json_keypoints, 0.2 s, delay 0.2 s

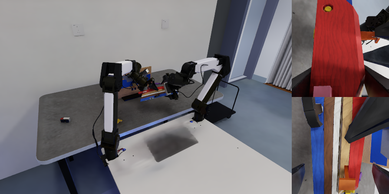R 159 -126 197, 77 14 -62, 62 -1 78, 77. L 203 -78 184, -37 -66 -65, -78 -16 60, 54. Camera -577 430 666, 75 -43 -49, -50 -87 0
{"right": {"points": [65.8, -142.8, 271.3, 128.3, -124.9, 159.3, 189.1, -126.1, 235.4]}, "left": {"points": [246.4, 2.1, 262.6, 173.6, -83.7, 206.8, 231.4, -71.7, 162.2]}}

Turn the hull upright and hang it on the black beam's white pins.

{"right": {"points": [70.3, -142.5, 265.6, 134.4, -123.0, 154.6, 194.5, -125.5, 232.3]}, "left": {"points": [246.5, 2.1, 262.6, 189.7, -80.4, 194.5, 215.5, -75.0, 174.5]}}
